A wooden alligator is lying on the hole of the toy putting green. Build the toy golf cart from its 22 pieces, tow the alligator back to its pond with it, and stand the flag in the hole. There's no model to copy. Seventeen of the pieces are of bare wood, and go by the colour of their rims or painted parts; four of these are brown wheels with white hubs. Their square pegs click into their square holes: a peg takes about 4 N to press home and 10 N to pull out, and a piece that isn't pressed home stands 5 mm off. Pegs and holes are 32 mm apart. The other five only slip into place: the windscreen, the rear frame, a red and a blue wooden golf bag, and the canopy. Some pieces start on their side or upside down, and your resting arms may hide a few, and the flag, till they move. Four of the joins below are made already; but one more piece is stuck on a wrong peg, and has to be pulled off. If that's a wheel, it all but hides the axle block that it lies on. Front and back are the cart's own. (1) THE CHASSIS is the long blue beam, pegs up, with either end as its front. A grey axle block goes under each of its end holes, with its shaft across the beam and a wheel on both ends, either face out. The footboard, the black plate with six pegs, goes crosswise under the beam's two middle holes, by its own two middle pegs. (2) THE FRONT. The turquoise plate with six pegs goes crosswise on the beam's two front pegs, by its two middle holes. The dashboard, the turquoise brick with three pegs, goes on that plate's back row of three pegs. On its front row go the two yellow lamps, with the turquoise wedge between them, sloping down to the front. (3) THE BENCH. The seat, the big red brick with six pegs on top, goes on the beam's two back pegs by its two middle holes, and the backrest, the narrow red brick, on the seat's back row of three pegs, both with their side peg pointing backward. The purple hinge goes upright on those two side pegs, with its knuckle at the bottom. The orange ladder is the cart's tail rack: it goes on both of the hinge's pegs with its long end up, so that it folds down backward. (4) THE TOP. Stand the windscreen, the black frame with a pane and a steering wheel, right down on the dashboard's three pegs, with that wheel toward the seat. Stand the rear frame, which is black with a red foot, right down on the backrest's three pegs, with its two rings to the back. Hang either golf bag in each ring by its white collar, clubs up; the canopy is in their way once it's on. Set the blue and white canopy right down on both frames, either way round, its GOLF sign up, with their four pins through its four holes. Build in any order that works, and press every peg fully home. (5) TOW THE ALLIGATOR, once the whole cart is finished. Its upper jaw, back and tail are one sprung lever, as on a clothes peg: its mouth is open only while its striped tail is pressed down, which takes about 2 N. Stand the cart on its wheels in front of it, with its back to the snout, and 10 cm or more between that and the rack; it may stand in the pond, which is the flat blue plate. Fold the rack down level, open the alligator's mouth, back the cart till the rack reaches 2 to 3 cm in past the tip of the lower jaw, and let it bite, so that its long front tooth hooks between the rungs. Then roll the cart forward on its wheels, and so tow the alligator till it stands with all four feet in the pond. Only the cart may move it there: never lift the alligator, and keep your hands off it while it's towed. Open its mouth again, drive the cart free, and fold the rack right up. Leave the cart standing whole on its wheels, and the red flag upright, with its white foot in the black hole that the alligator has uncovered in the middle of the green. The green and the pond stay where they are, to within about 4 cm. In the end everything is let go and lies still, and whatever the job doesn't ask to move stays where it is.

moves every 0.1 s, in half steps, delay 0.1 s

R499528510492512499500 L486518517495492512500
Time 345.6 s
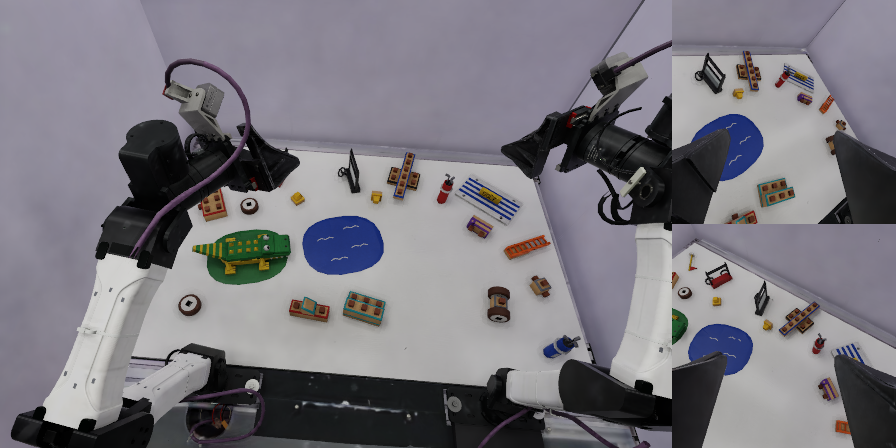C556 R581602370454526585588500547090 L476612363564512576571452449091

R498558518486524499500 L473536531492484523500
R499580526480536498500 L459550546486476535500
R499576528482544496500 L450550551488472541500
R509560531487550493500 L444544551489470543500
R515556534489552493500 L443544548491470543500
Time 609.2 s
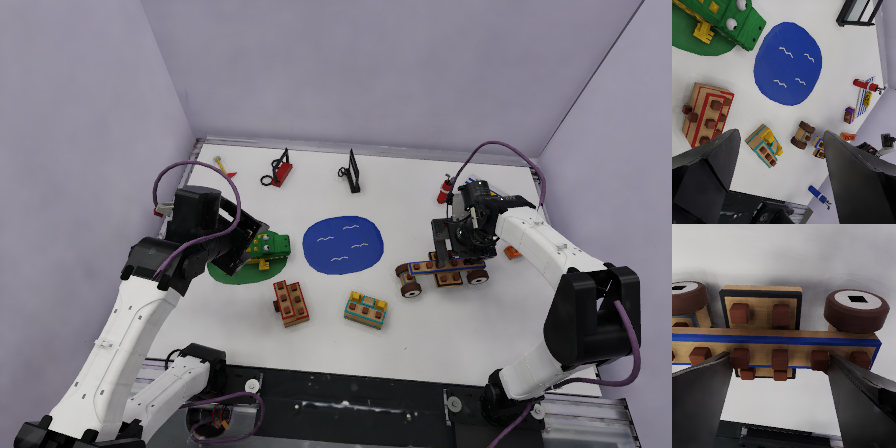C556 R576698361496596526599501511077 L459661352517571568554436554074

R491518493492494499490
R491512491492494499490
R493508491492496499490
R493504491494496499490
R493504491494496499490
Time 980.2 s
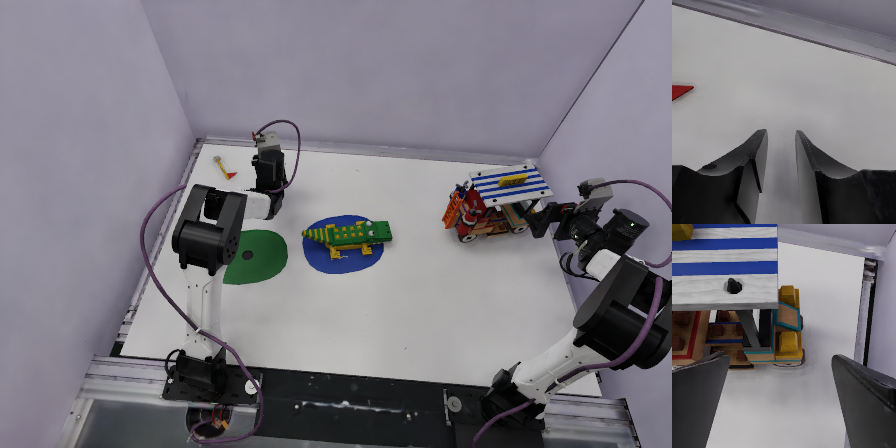C556 R636683389483530594598502517086 L453701439481534592598497521027

L423502524492478501500
L419504522492476501500
L418504520492476501500
L407504528492474501500
L420502520492476501500
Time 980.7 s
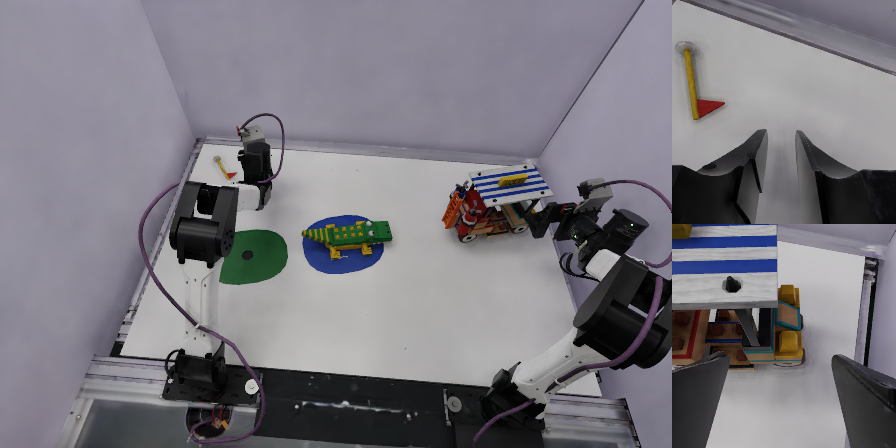C556 R636683389483530594598503517086 L441704445473537589595497530027

L416504517490476501500
L416504517490476501500
L411502523492474501500
L420502516492476501500
L423504508490476503500
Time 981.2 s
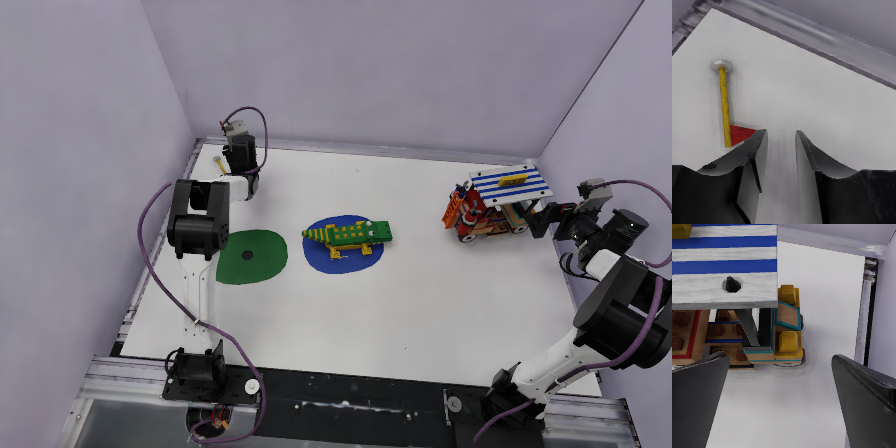C556 R636683389483530594598503517086 L427706451465539585592498539027

L435502505490478503500
L443496508492480503500
L443496504494480503500
L444494500494480503500
L448494497494480503500
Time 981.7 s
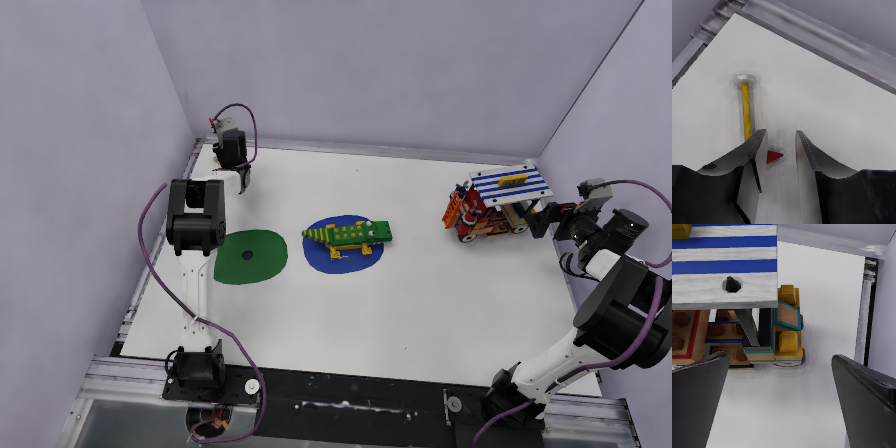C556 R636683389483530594598503517086 L421708454462541582590499543027

L452492497494480503500
L456490497496482504500
L456490497496482504500
L454490497496482504500
L458488496496482504500
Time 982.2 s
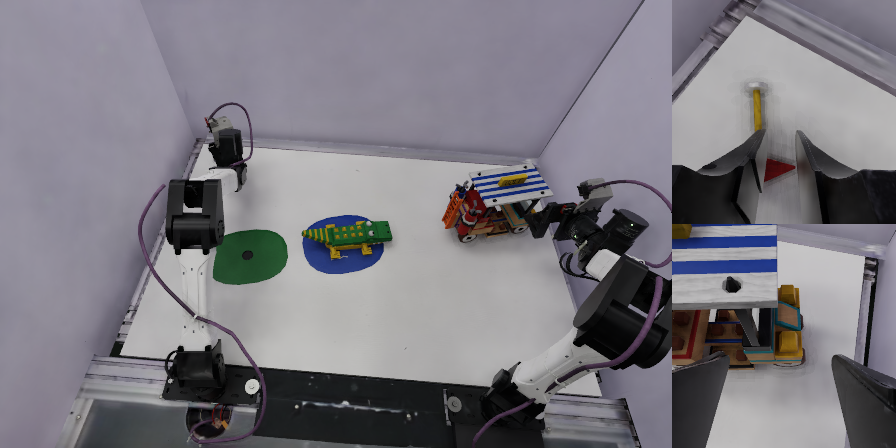C556 R636683389483530594598503517086 L417709455459543581589500545027

L463486492496484504500
L469486491498484502500
L471484491498484502500
L473484491498486502500
L473484491498486504500
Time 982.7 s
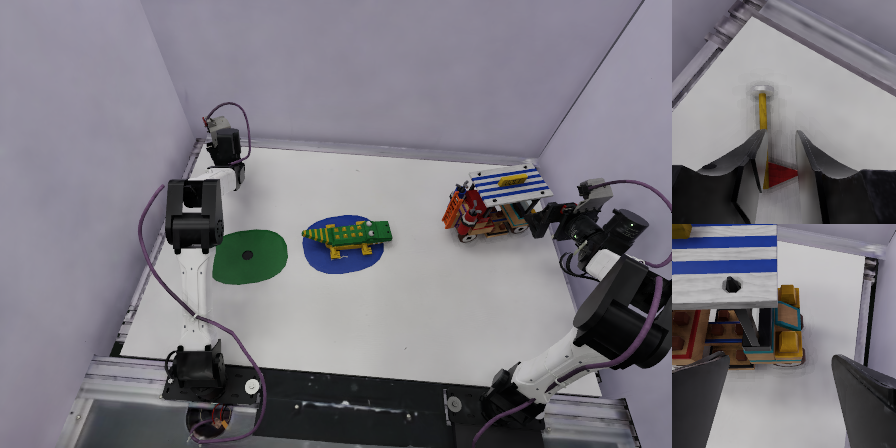C556 R636683389483530594598503517086 L416710455458543580589500546027

L475484493498488504500
L481486494500490502500
L488488497500494502500
L496492498
L502492500
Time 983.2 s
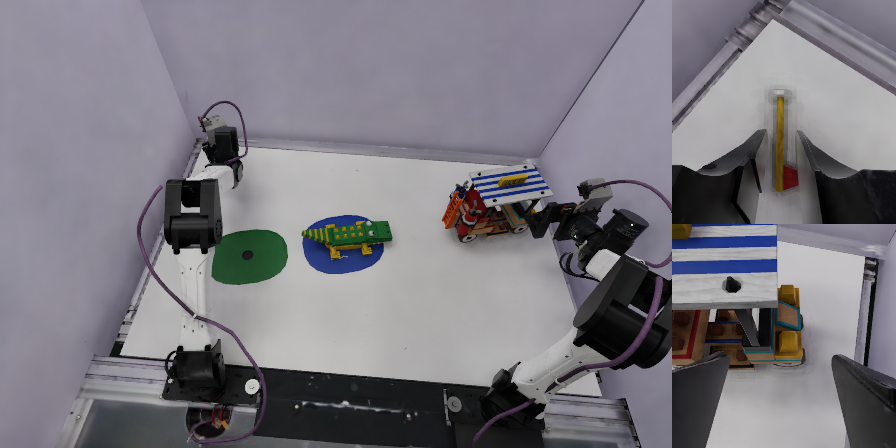C556 R636683389483530594598503517086 L412709454453544576586502552027

L504490502
L504488504
L504488504
L504490504
L504492502
L504492502
L504492502
L504492502
L501506506
L497518512
L495526514
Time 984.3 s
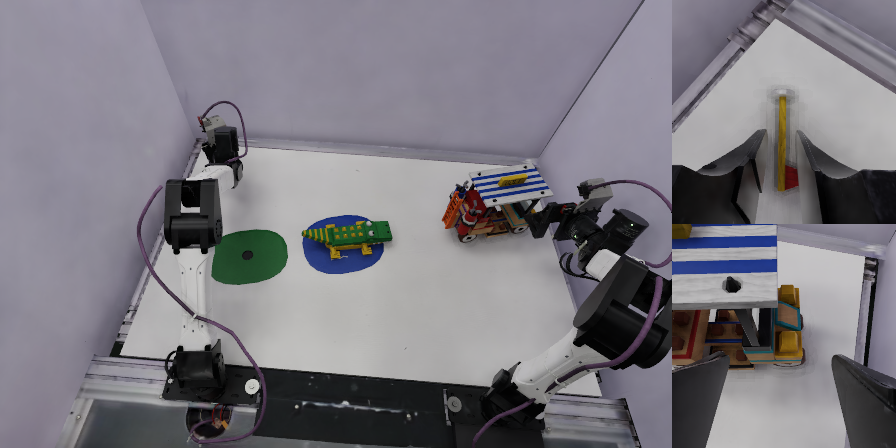C556 R636683389483530594598503517086 L412708454452544576585502552027

L495530514
L493546509
L493558507
L491562507
L491558507
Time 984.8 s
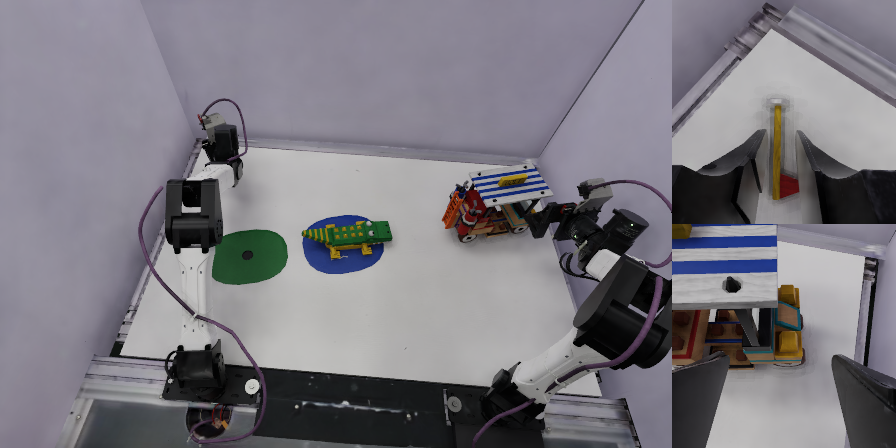C556 R636683389483530594598503517086 L412709456453542577586501552027

L489554507
L489550507
L491544507
L491540505
L494536503
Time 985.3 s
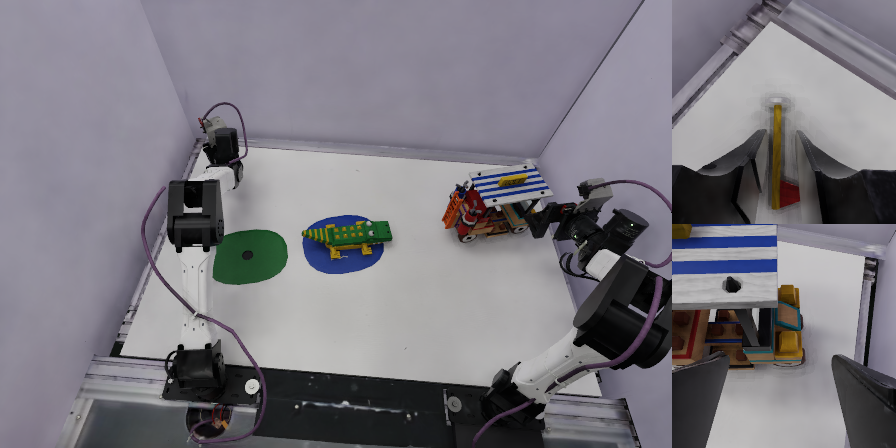C556 R636683389483530594598503517086 L411712457453543577585501552027

L494536501
L494536501
L494534499
L496524498
L498508500
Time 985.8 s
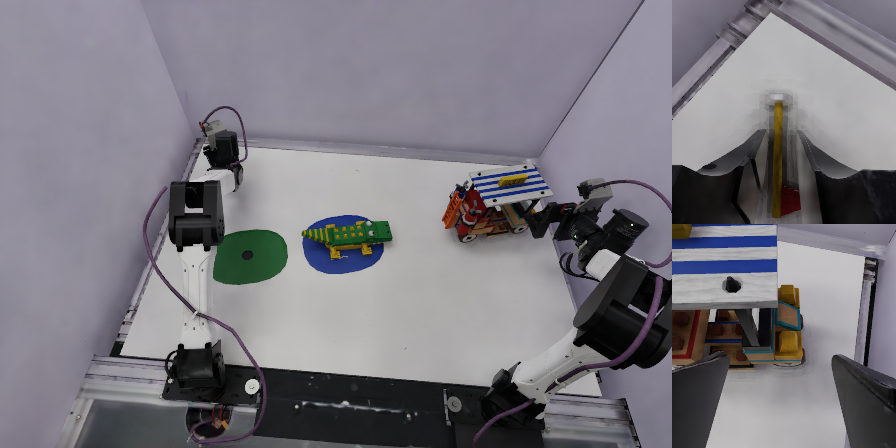C556 R636683389483530594598503517086 L411716457453543577586501552027

hold
hold
L502500498500500500473
L500500498500500500473
L500500498500500500483
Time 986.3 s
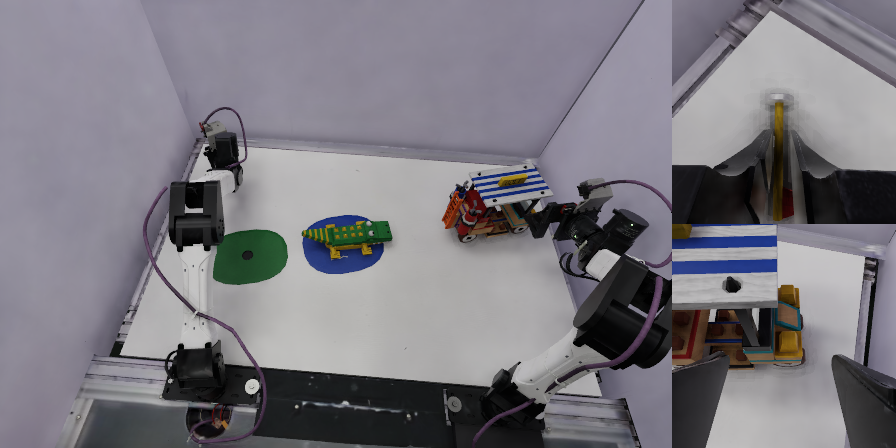C556 R636683389483530594598503517086 L410716457453543577586501551006

L500500498500500500494
L500500498500500500494
L500500498500500500494
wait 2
L503474490498498496494
L506444483495496491494
L514442459488490479494
L523438436483484468494
L530438423480478458494
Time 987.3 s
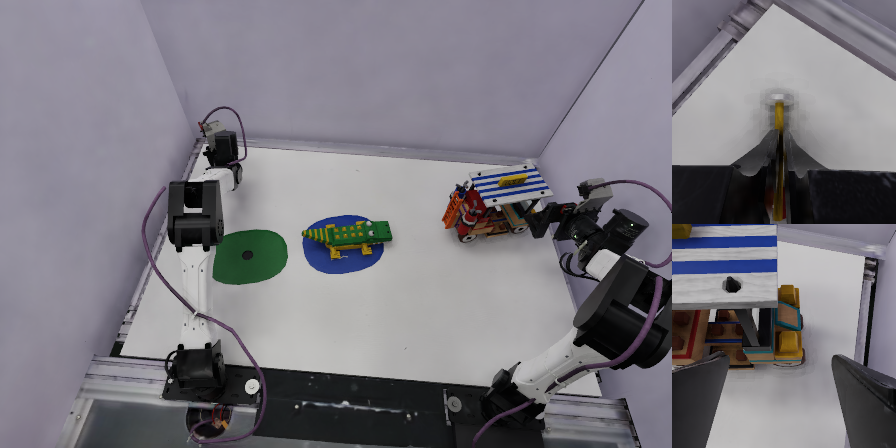C556 R636683389483530594598503517086 L411714454454549574585500553007

L533448413479474454494
L538464407475474451494
L539478399473474449494
L541484396471474449494
L539480394471472449494
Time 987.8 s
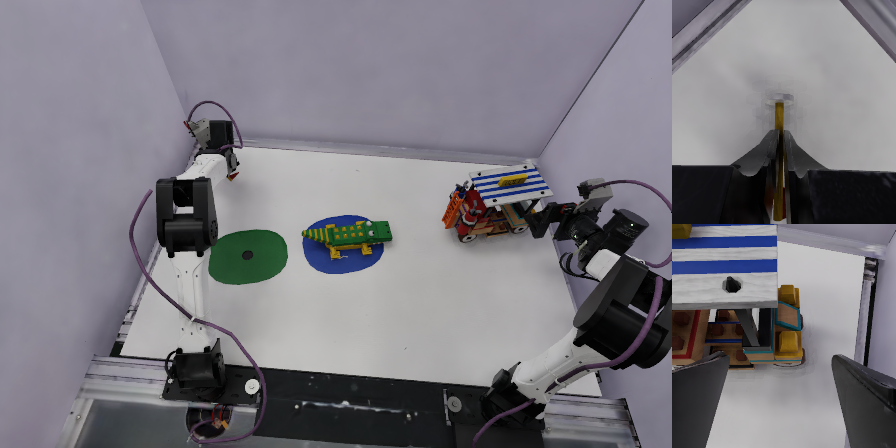C556 R636683390483530594598503517086 L417708442460568561575486565007

L537478393471470449494
L535476391471470449494
L535476391469470449494
L538476389469472449494
L540478388469472449494
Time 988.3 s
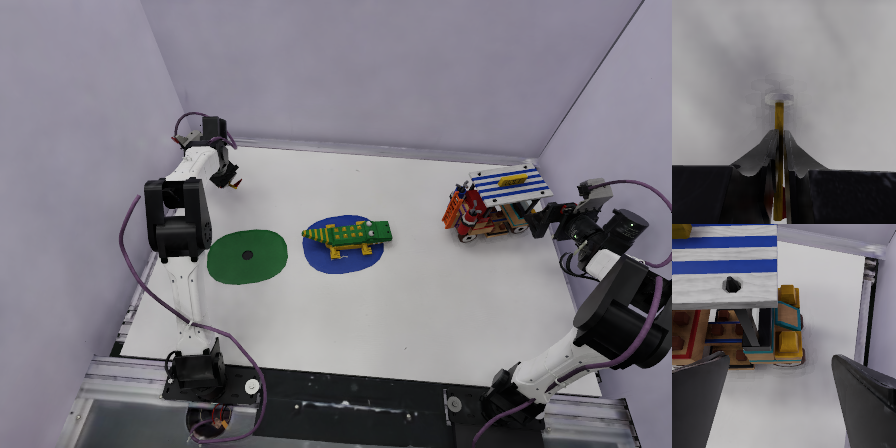C556 R636683390483530594598503517086 L422707428474585545559477577007

L542478386469472451494
L542478386469472451494
L544476390469472451494
L544476390469472451494
L544476390467472448494
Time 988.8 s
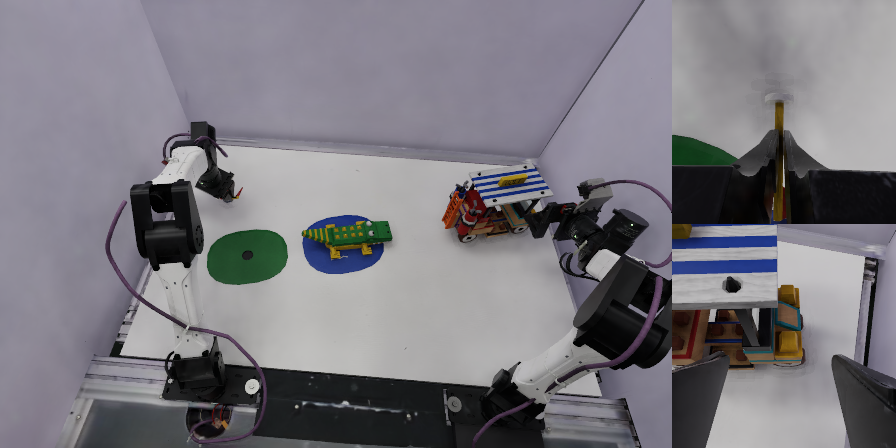C556 R636683390483530594598503517086 L427706412494595530541475588007

L546476388467472448494
L548474390467472448494
L550474391467472448494
L551472393467474448494
L551474393467474448494
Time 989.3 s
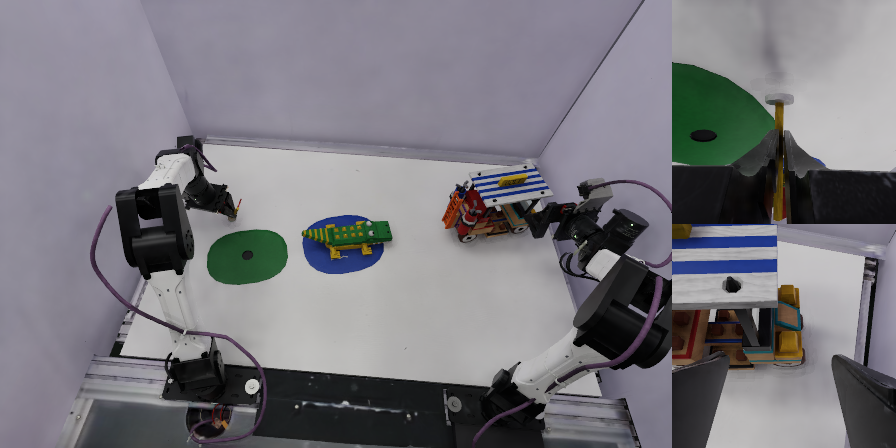C556 R636683390483530594598503517086 L432706397516597516521481596007

L551474393467474448494
L549474399467474450494
L548474408471476455494
L542472422474478459494
L539480436477484467494
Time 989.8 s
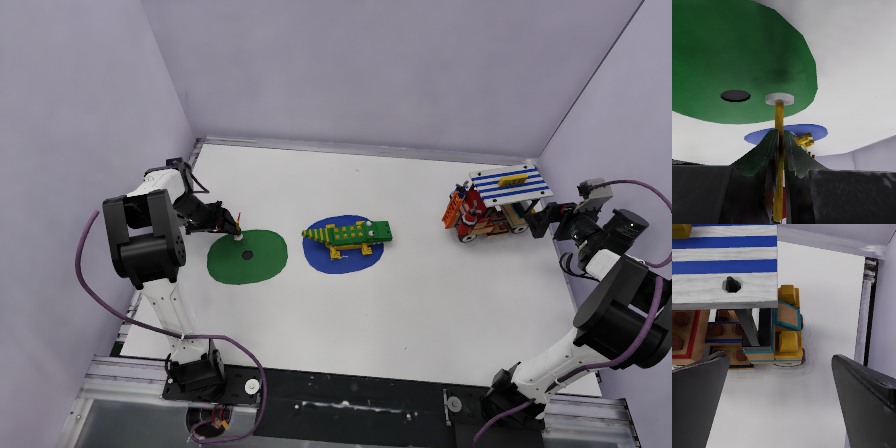C556 R636683390483530594598503517086 L437707383538592508505490599007

L531486451481488474494
L526490461484490478494
L524494464486490482494
L519496468486490484494
L519496472487492487494
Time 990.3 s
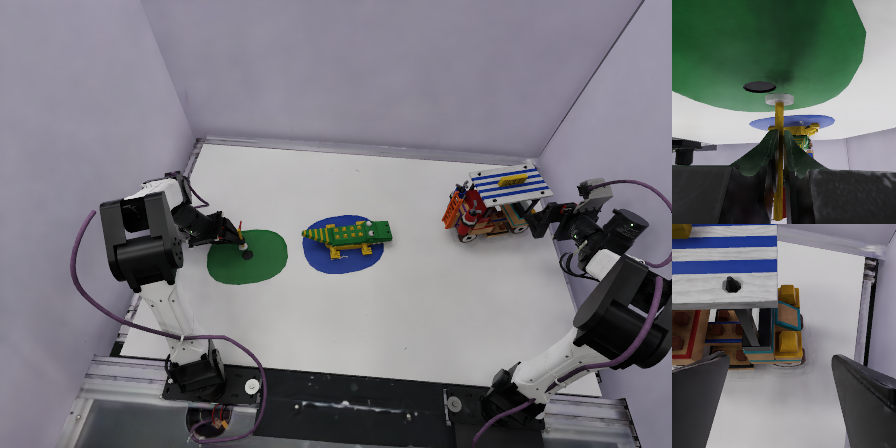C556 R636683390483530594598503517086 L439709379546589505500495600007

L517496474487492487494
L517496472487492487494
L517494474487492487494
L515490475487494489494
L514488477487494489494
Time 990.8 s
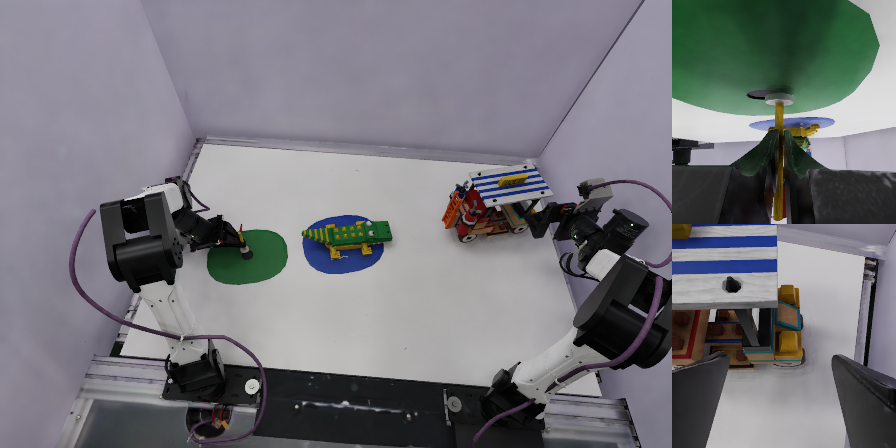C556 R636683390483530594598503517086 L440711378547588506499494600007

L515486475485494490494
L515486475485494490494
L514488477487496491494
L512490479489498493494
L508492481490498495494
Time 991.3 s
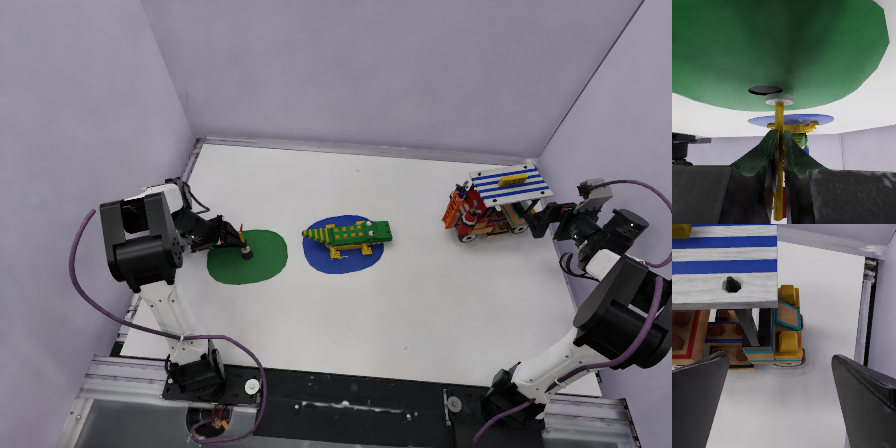C556 R636683390483530594598503517086 L441710377550587504497497600007

L505494488494498497494
L503494494
L500494500
L498496502
L498496504
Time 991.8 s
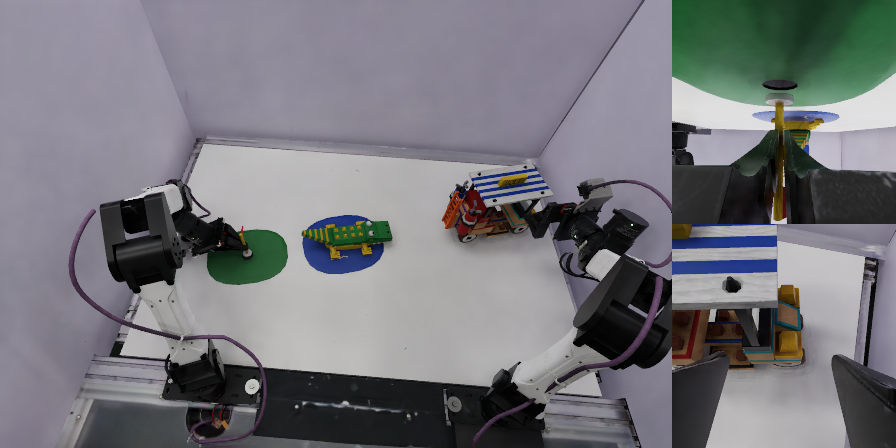C556 R636683390483530594598503517086 L442709375551586502496500600007

hold
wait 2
L500508500
L500512498
L500516498
L500518502
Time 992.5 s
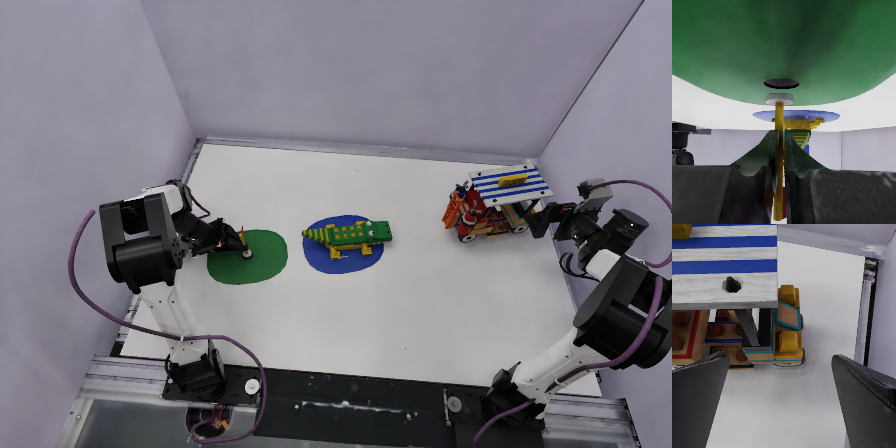C556 R636683390483530594598503517086 L442710374551586501496501600007

L497520506
L497520508
L497518508
L497514506
L499514506
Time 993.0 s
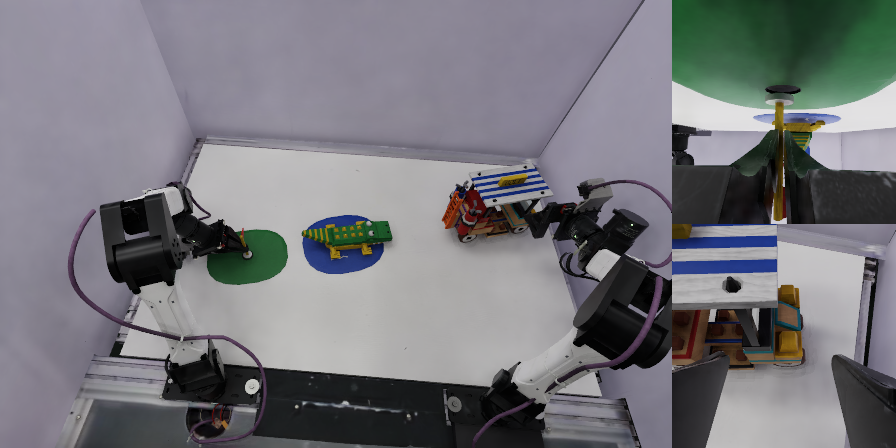C556 R636683390483530594598503517086 L442711374551586502496500600007

L500514504
L500514504
L500512502
L500512500
L500510500
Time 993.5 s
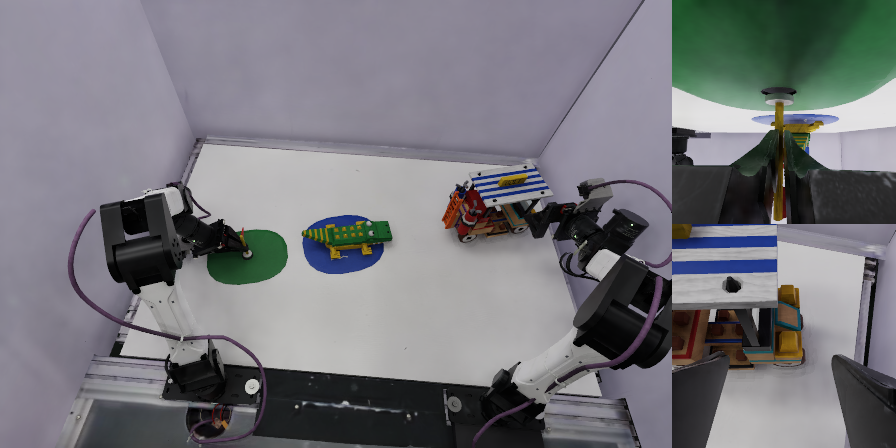C556 R636683390483530594598502517086 L442711375551586504496498600007

L500510498
L500508498
hold
hold
hold
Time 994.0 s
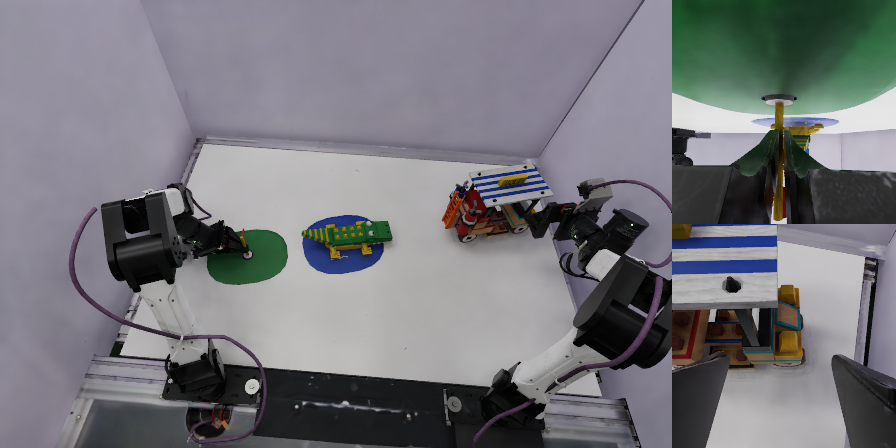C556 R636683390483530594598502517086 L442712375551586503496499600007

L500500500500500500523
L500500500500500500523
L500500500500500500520
hold
hold
hold
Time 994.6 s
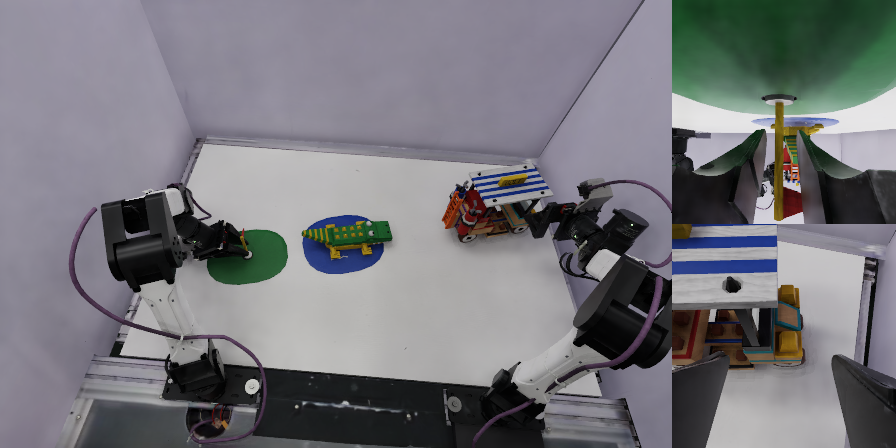C556 R636683390483530594598502517086 L442712375551586503496499600029

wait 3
L484480498
L470462497
L456444495
L450430499
L450424497
L455422489500506502500
L469440487500506502500
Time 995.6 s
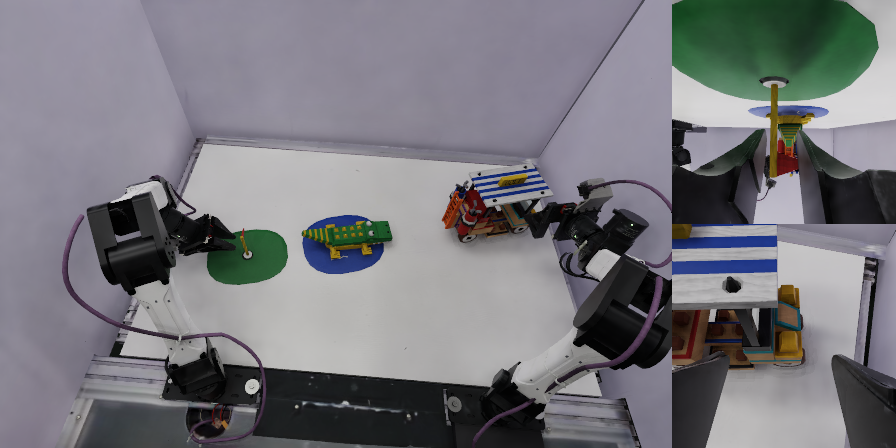C556 R636683390483530594598502517086 L432704376552585505493499600029

L486458484498506502500
L498474484498506502500
L499476490500506504500
L497478494502506504500
L496478498504504504500
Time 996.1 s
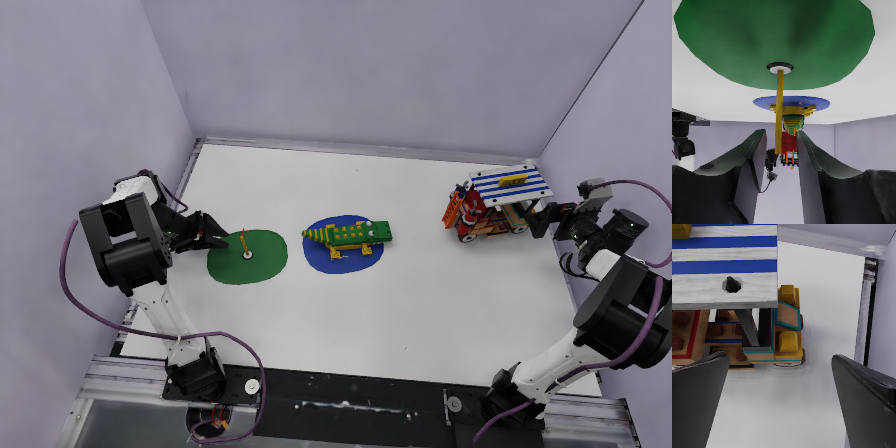C556 R636683390483530594598502517086 L431701374553585502494501600029

L496480500504504504500
L498484500504502504500
L498488500
L500492500
L500498502
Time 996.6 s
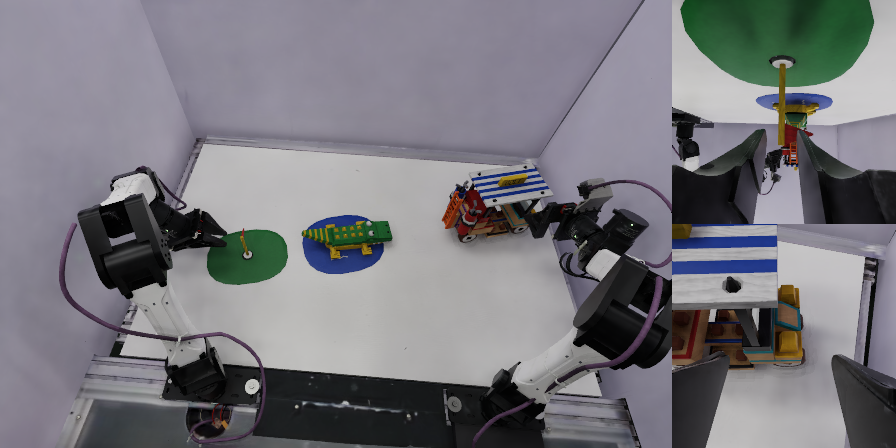C556 R636683390483530594598502517086 L430698374551586503495500600029

hold
hold
hold
hold
hold
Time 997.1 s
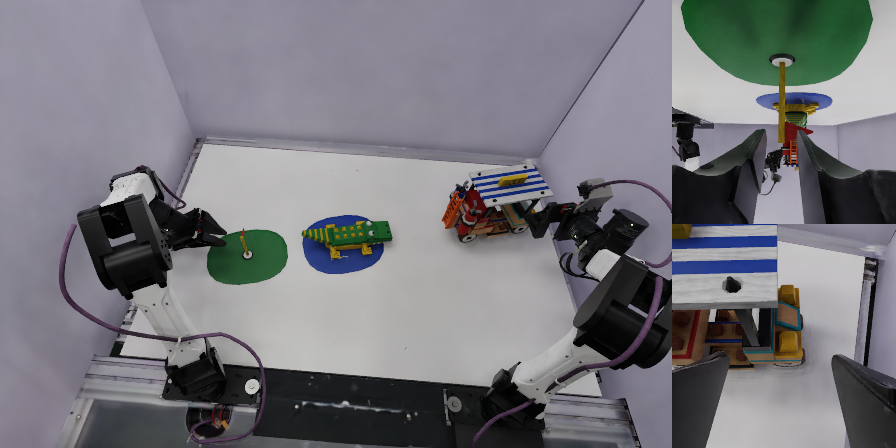C556 R636683390483530594598502517086 L430698374551586503495500600029

hold
hold
hold
hold
hold
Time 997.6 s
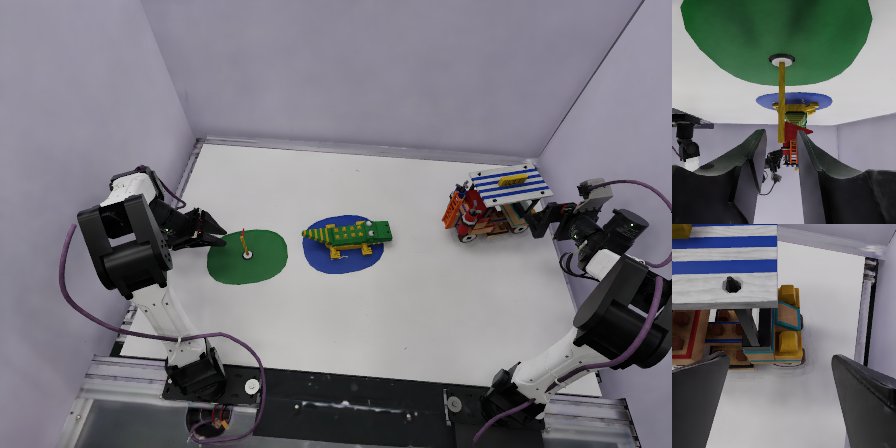C556 R636683390483530594598502517086 L430698374551586503495499600029

hold
hold
hold
hold
hold
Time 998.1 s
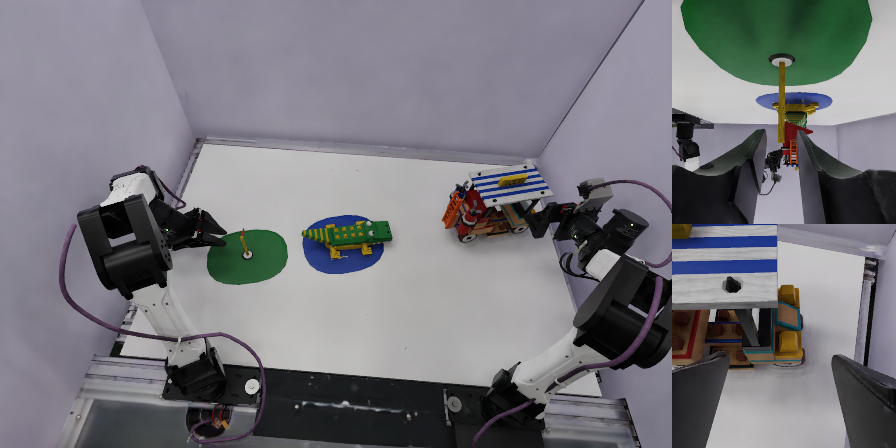C556 R636683390483530594598502517086 L430698374551586503495499600029

done
